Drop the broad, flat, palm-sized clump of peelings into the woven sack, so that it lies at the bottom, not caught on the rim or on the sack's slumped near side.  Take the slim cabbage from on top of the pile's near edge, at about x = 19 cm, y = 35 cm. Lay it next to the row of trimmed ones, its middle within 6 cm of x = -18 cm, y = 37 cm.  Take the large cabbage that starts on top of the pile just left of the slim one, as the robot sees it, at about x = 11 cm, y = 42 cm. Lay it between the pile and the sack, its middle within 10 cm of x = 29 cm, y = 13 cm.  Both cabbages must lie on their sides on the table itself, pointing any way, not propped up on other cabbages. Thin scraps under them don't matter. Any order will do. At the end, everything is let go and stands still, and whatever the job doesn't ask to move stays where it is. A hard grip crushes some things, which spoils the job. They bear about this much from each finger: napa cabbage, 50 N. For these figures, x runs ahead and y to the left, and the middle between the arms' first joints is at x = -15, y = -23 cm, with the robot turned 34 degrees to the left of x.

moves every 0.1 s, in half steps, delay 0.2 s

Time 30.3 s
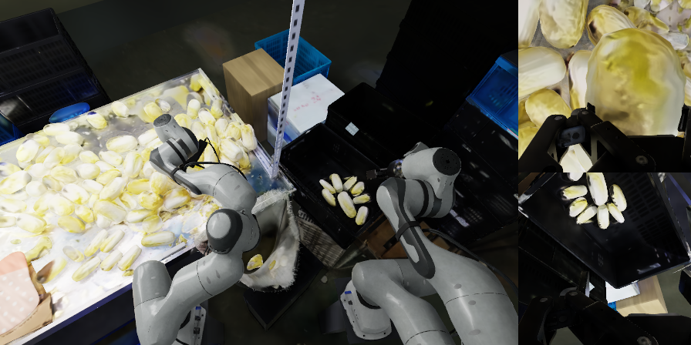C558 R606720386495590544400499492088e603671237 L418770425506600503461505408071e480696323

L567498503506514501490
L564498505506514501490
L566498505506514501490
L569500504505514503490
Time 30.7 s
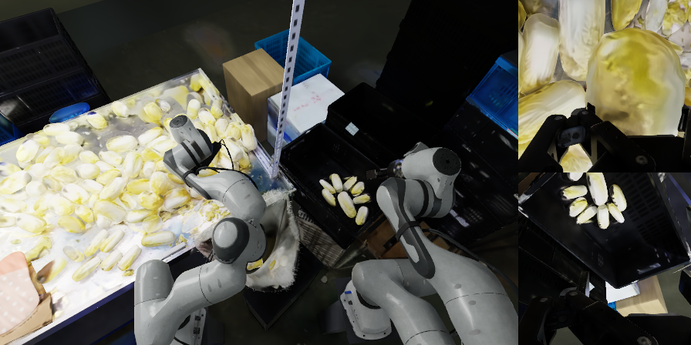C558 R606720386495590544400499492088e603671237 L432771426505600507451508413071e485697316

L568500505505514503490
L568500505506514501490
L566498507506514501490
L564498507506514501490
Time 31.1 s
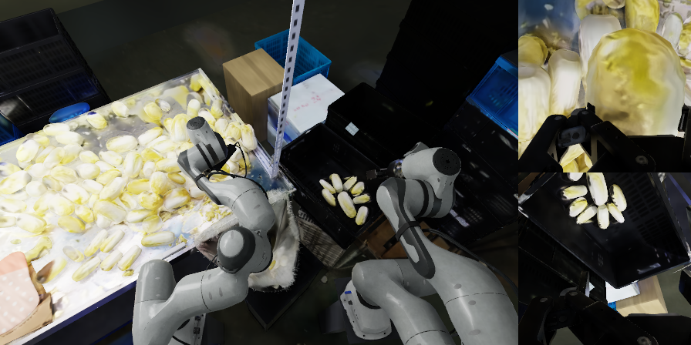C558 R606720386495590544400499492088e603671237 L447771427505599510442511419071e488698309

L568498505506514501490
L570500506506514501490
L566502507504514501490
L566504507504514501490
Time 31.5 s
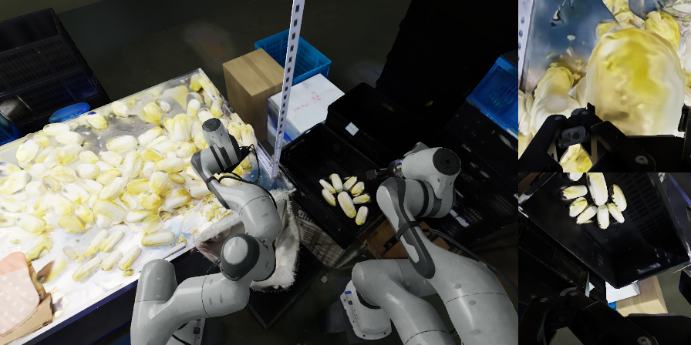C558 R606720386495590544400499492088e603671237 L462771428505599513434513426071e491699305

L564512509506514501490
L564518507508514502490
L558534504506510501490
L548544505502506500490
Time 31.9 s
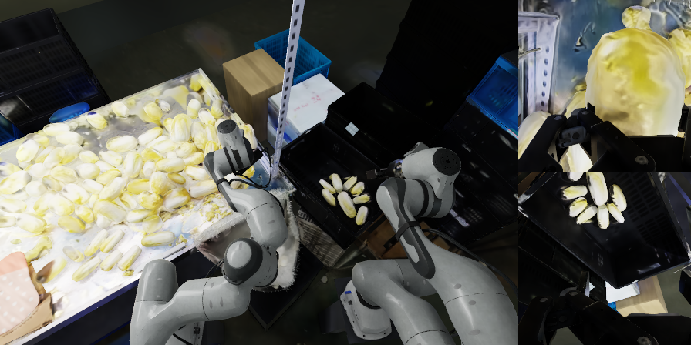C558 R606720386495590544400499492088e603671237 L474773430506599515427515433071e492701302

L531556506
L523560507
L515562505
L513554505
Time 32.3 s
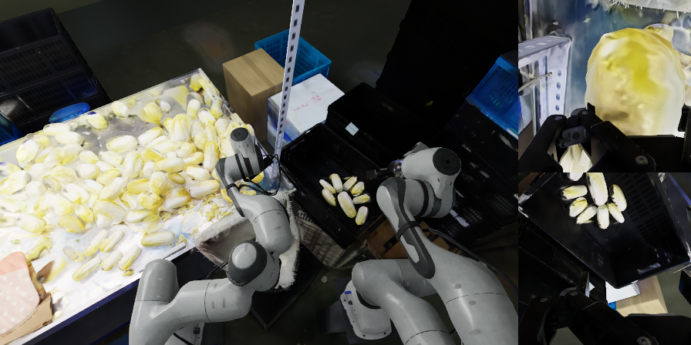C558 R606720386495590544400499492088e603671237 L485784430507598516423515438071e494707300

L509536504
L505526503
L504522503
L502524502
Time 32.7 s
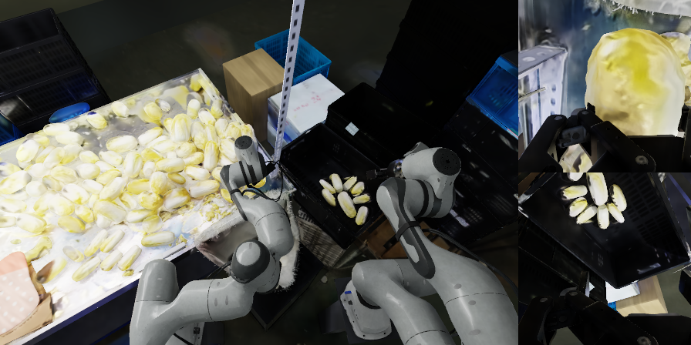C558 R606720386495590544400499492088e603671237 L488795430507598516423515438071e495712301

L501520504
L502510502
L502506502
L500508502
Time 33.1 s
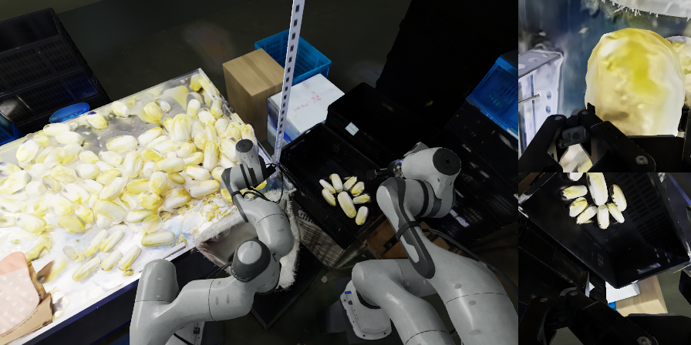C558 R606720386495590544400499492088e603671237 L488800430506598516423515438071e495714302

L500512502
L502512502
L502508502
hold
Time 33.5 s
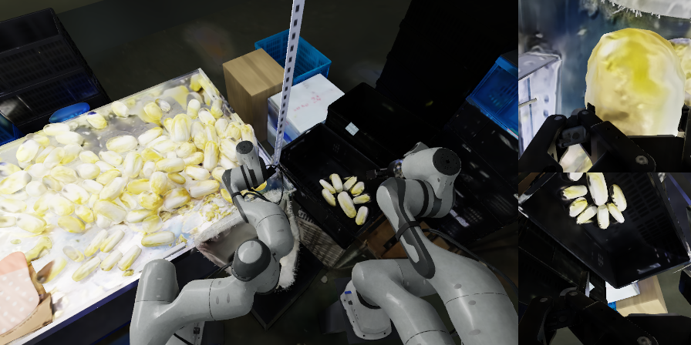C558 R606720386495590544400499492088e603671237 L488802430507598516423515438071e496715302

L499498504
L500496502502502500517
L500496502502502500517
L500496502502500500517
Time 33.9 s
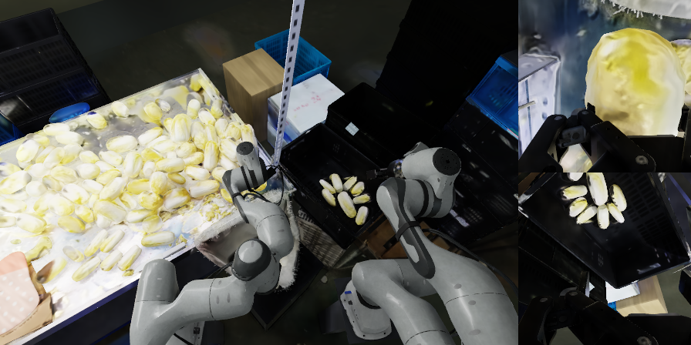C558 R606720386495590544400499492088e603671237 L488803430507598516423515438071e496715302

L498498500500500500511
hold
hold
hold
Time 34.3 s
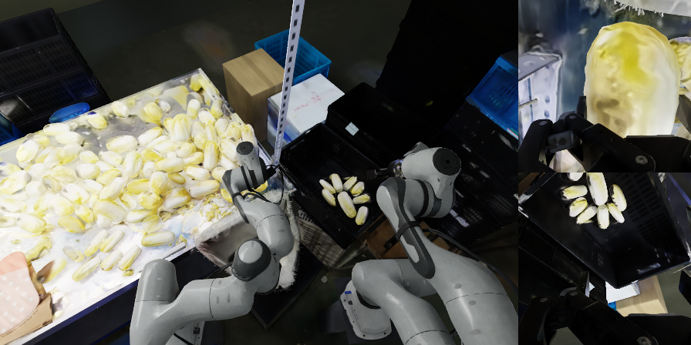C558 R606720386495590544400499492088e603671237 L488803431507598517423516438087e496715302

hold
L499476496
L498452491
L495420483
L494406478
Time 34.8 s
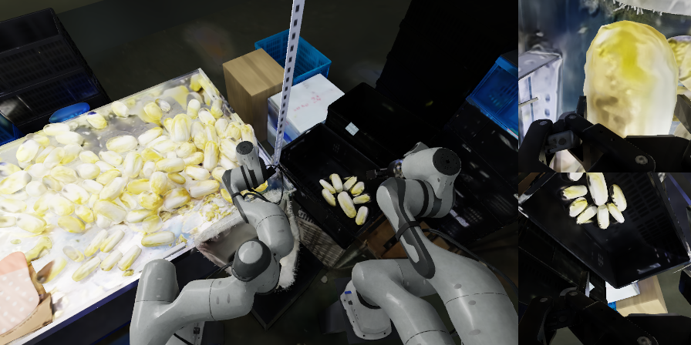C558 R606720386495590544400499492088e603671237 L488800431506598517423516438087e496714302

L492402480
L494406480
L493428484
L495446487
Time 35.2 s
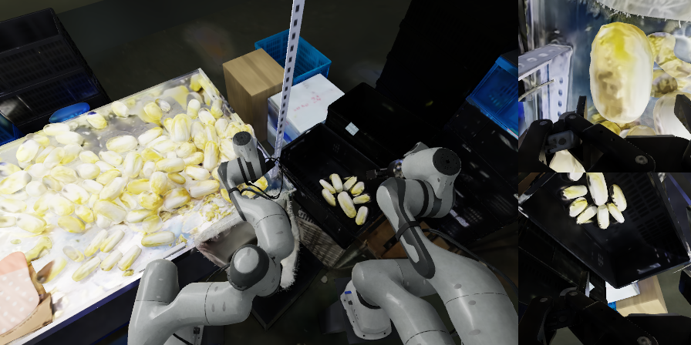C558 R606720386495590544400499492088e603671237 L487784428507598517423516439087e495707297

L495478493
L498494498
hold
hold
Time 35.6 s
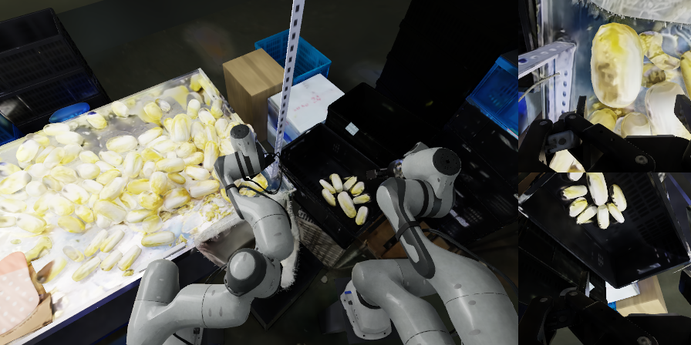C558 R606720386495590544400499492088e603671237 L486772425507598517423516439087e494702295

hold
hold
hold
hold
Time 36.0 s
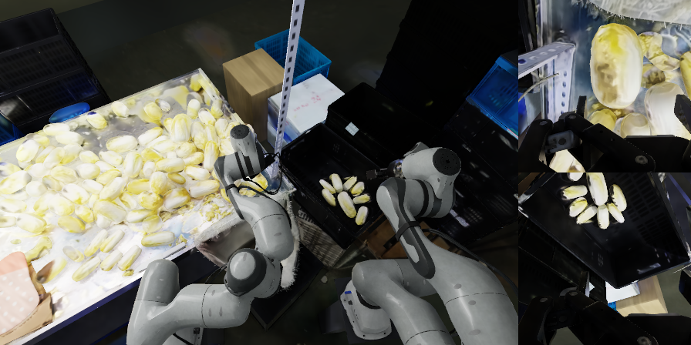C558 R606720386495590544400499492088e603671237 L486772425507598517423516438087e494702295

hold
hold
hold
hold
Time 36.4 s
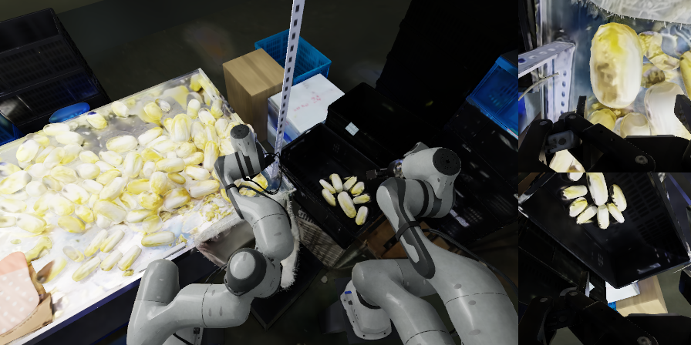C558 R606720386495590544400499492088e603671237 L486772425507598517423516438087e494702295

hold
hold
hold
hold
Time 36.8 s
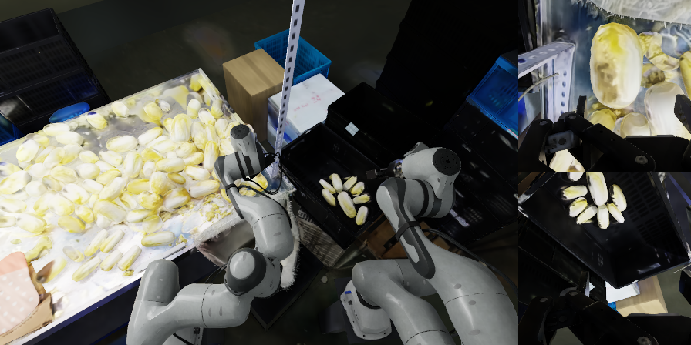C558 R606720386495590544400499492088e603671237 L486772425507598517423516438087e494702295

done
